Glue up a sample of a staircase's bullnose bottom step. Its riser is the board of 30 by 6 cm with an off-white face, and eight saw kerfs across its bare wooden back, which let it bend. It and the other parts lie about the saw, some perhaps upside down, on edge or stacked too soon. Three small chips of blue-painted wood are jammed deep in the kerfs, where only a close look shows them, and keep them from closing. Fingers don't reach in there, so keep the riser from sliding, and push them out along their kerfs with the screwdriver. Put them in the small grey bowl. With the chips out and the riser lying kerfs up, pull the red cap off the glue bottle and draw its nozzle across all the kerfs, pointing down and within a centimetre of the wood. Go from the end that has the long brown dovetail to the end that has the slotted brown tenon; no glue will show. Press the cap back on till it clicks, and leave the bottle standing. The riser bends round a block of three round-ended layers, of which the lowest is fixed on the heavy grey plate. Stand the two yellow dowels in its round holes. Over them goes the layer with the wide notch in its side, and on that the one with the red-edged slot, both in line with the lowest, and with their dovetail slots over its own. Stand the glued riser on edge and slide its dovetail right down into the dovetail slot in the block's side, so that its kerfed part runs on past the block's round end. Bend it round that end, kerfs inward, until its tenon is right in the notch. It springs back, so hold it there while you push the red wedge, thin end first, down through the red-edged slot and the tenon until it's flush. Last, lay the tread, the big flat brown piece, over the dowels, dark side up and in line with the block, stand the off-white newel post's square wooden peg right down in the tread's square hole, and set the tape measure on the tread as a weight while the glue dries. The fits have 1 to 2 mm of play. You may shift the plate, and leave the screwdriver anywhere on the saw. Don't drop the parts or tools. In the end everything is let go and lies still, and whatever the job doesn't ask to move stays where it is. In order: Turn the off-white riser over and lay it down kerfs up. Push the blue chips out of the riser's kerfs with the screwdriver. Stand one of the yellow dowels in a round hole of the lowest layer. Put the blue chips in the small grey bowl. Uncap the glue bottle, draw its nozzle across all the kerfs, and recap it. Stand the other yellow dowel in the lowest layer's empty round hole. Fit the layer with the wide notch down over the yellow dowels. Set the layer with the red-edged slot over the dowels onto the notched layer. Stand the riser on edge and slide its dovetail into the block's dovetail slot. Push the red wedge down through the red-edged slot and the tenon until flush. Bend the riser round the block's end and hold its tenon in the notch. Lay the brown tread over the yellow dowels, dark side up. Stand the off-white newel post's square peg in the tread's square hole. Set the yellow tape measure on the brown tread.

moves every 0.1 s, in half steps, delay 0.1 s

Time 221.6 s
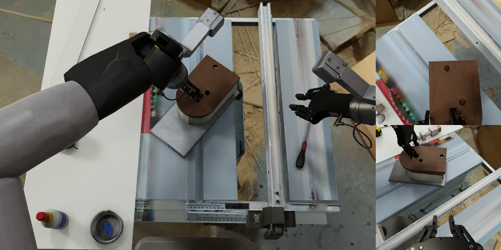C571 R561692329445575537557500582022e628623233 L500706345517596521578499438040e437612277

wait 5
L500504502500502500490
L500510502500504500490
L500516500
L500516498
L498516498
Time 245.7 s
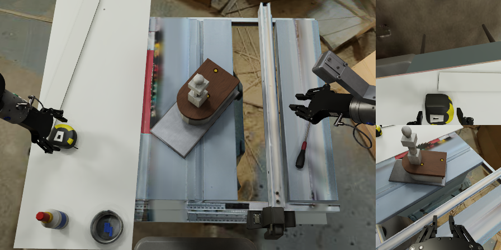C571 R561692329445575537557500582022e628623233 L420721320531595495516500599070e397622254

L508514500
L506514500
L506514500
L504508500
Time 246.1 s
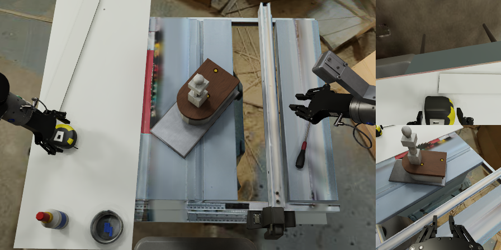C571 R561692329445575537557500582022e628623233 L421724320531595495516500599070e397623254

hold
hold
hold
hold
L502500502500500502460
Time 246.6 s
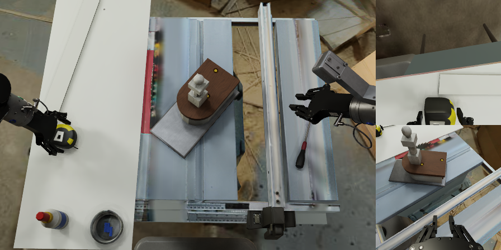C571 R561692329445575537557500582022e628623233 L421725320531595495516500599070e397624255

L502500500500502502460
L502498500500502500460
L502498500500500500460
L502498500500500500460
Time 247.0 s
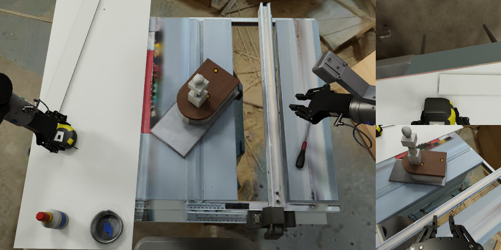C571 R561692329445575537557500582022e628623233 L421725320530595494517500599056e397623255

L502498502500500500460
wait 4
L500470500
L500442500
L508424510504496498490
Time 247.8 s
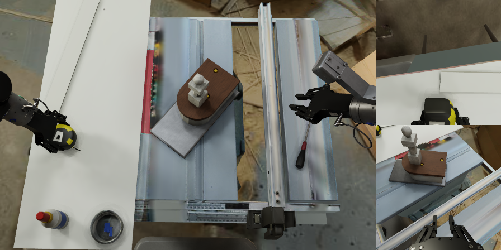C571 R561692329445575537557500582022e628623233 L421722319530595493517502599056e397622254

L519420515504490498490
L539438526502480500490
L556458536502470500490
L543478524502480500490
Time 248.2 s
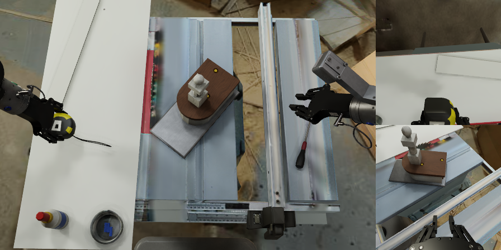C571 R561692329445575537557500582022e628623233 L426709323531595498504501600056e396617252

L543482524502480500490
L553482532502470498490
L545484524502482498490
L543484522500482500490
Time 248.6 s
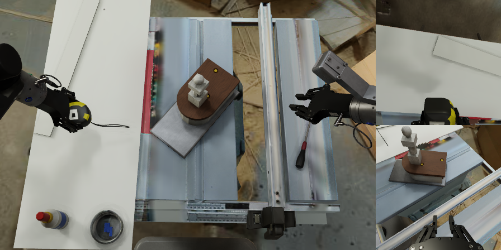C571 R561692329445575537557500582022e628623233 L435706328531595504486500599056e399615254

L553480532500470500490
L543484522502482500490
L541486520502482500490
L551484530500470500490
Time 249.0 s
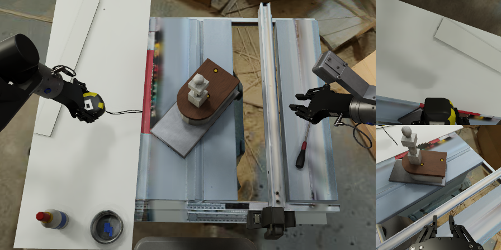C571 R561692329445575537557500582022e628623233 L443703333530595509469500595056e402614257

L545486522500482500490
L543488520500482500490e513510515
L551486530502468500490e517512519
L547486522502480498490
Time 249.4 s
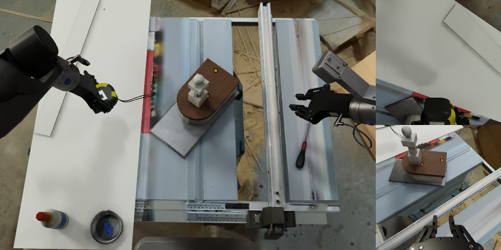C571 R561692329445575537557500582022e628623233 L452700338527595515451500587056e405615260

L545490520500484498490
L551490532500474500490
L551490528500480500490
L553494526500482498490
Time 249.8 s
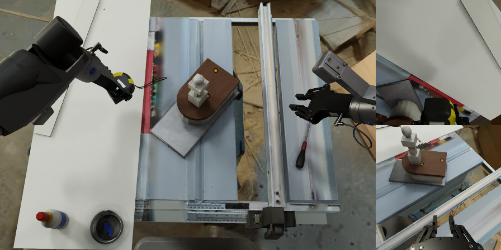C571 R561692329445575537557500582022e628623233 L462698344524595519437500578056e410616265

L558498533502476500490
L561498531502478500490e551494530
L563500531500480498490e559486529
L554496540502478502490
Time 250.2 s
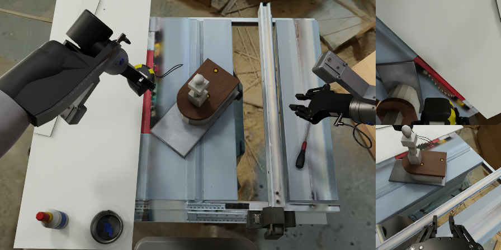C571 R561692329445575537557500582022e628623233 L473698349522595523425501567056e418618271

L556496536502478502490
L559502531500478500490
L564502535500478500490e579492524
L560500533500480500490e583486520
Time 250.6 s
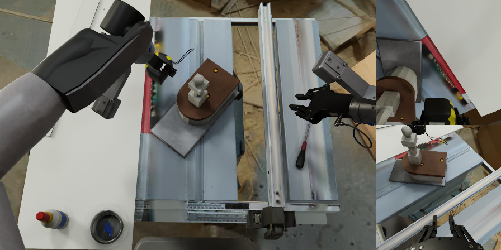C571 R561692329445575537557500582022e628623233 L485698356518595526415501553056e430619276

L552496538504480504490
L558496539502476502490
L557502527500480500490
L560502509502488500490
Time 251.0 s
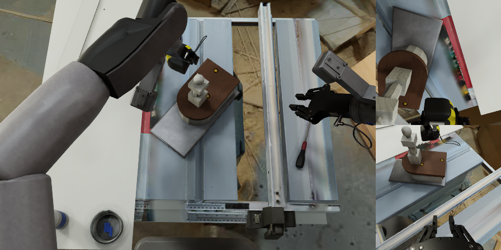C571 R561692329445575537557500582022e628623233 L497698363513595529408501538056e446620280

L562504495502490500490
L565506479
L553506474e524490497
L531502481e514490497
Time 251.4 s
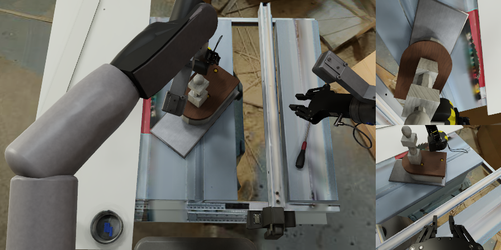C571 R561692329445575537557500582022e628623233 L509699361511595530405501533056e455621280

L520498489
L524498489
L529500483
L523498487
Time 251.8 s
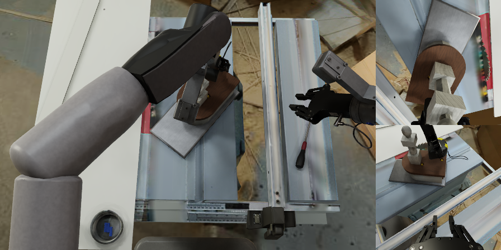C571 R561692329445575537557500582022e628623233 L514700357511595530406501533056e457620280

L514496493
L510500498
L506506498
L508510496
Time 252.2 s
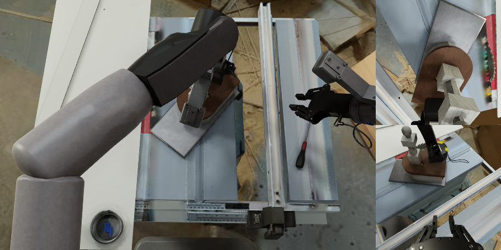C571 R561692329445575537557500582022e628623233 L517700356511595530406501533056e457620280

L506512496
L506512496
L504510498
L502506500e498514502
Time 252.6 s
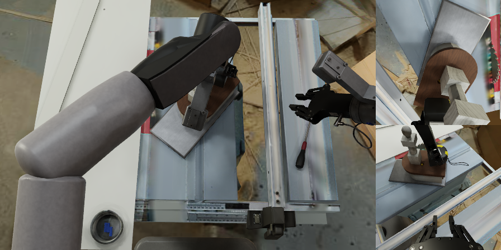C571 R561692329445575537557500582022e628623233 L518702355511595530406501533056e458621280

Le498512502
hold
hold
hold
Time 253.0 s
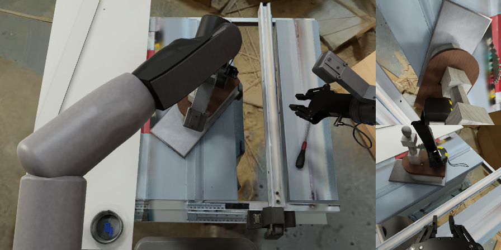C571 R561692329445575537557500582022e628623233 L519703355511595530406500533056e458622280

L498504500
L498510500
L498510498
L500512498
L498514500
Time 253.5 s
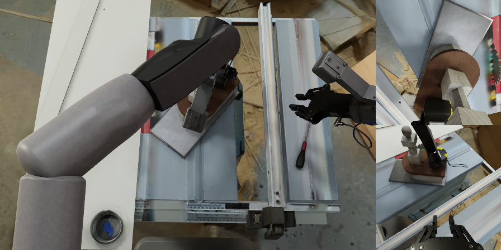C571 R561692329445575537557500582022e628623233 L518704355511595530406501533056e457623280

L498512498
L500506500
hold
hold
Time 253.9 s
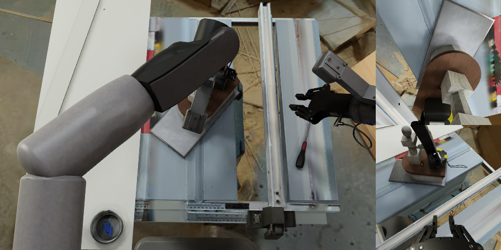C571 R561692329445575537557500582022e628623233 L518706355511595530406501533056e457623281

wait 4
R500500500500500500540 L498502498500500500515
R500500500500500500540 L498502498500500500515
R500500500500500500536 L500502498498500502513
R500500500500500500517
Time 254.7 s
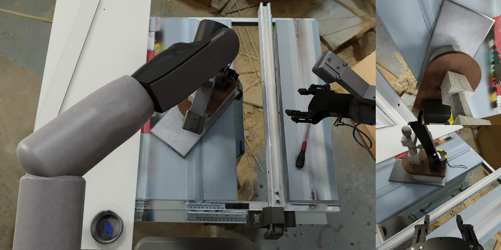C571 R561692329445575537557500582058e628623233 L518706355511595530406500533068e457624281

R500500500500500500506
hold
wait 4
L500478502
L502456502
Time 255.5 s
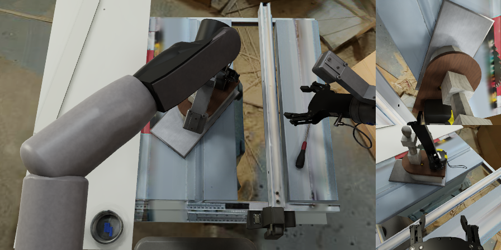C571 R561692329445575537557500582069e628623233 L518706354510595529406500533069e458623280

L502442508
L500442508
L479448519
L457454530
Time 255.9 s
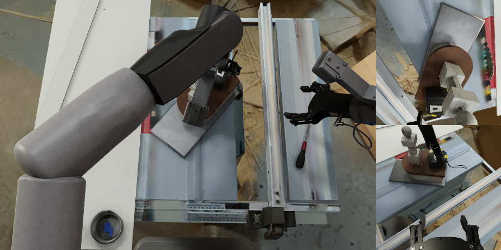C571 R561692329445575537557500582069e628623233 L518696355510595529406500533069e458619280

L463472526
L461482526
L451486528
L451488528
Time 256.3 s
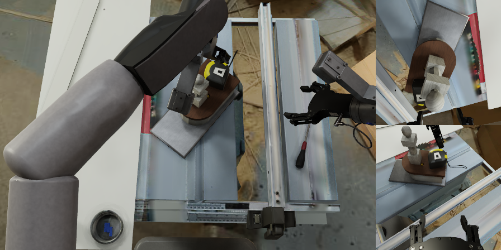C571 R561692329445575537557500582069e628623233 L509691360510595529406500534069e455618280

L451490520
L441488517
L447488516
L450486506
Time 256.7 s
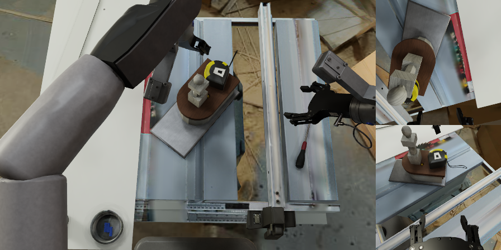C571 R561692329445575537557500582069e628623233 L498689364510595529406500533069e450617280

L450486498
L446486498e457470488
L470490497e480472491
L472492499
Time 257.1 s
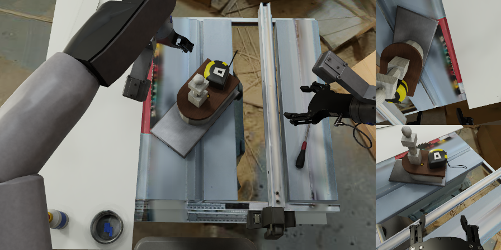C571 R561692329445575537557500582069e628623233 L489687364511595529406501533069e444615278

L474492499
L472492499
L478494499
L484496497e492478492
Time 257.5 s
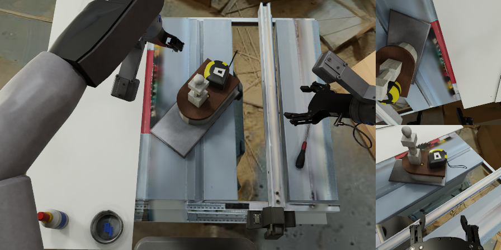C571 R561692329445575537557500582069e628623233 L484686364510595529406500533069e440612277

L486496497e496476492
L482494501
L486494501
L486496501
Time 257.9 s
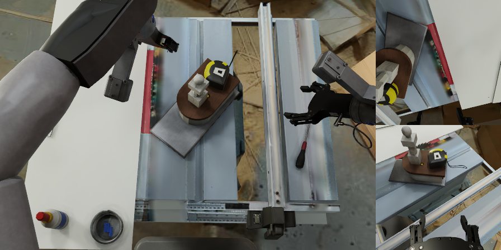C571 R561692329445575537557500582069e628623233 L481685363510595529406500533069e439609276

L490496500
L496498498e500488496
Le502488496
hold
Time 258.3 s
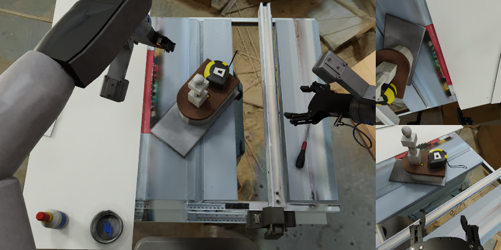C571 R561692329445575537557500582069e628623233 L480685363510595529406500533069e438609276

hold
hold
hold
hold
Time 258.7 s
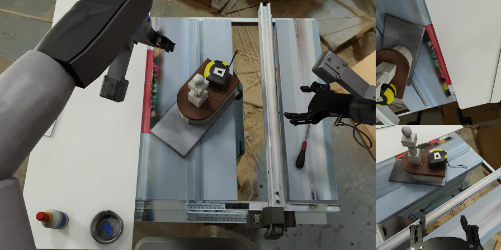C571 R561692329445575537557500582069e628623233 L480685363510595529406500533069e439608276

hold
hold
hold
hold
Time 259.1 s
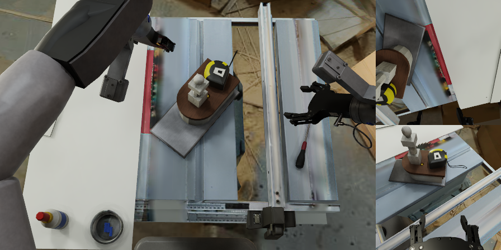C571 R561692329445575537557500582069e628623233 L480685363510595529406500533069e439608276

hold
hold
hold
hold
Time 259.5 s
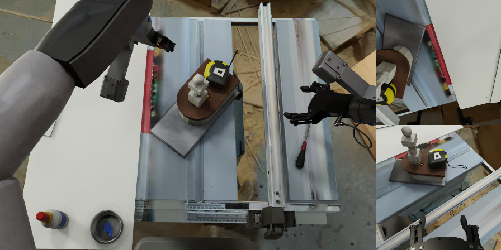C571 R561692329445575537557500582069e628623233 L480685363510595529406500533069e439608276

done
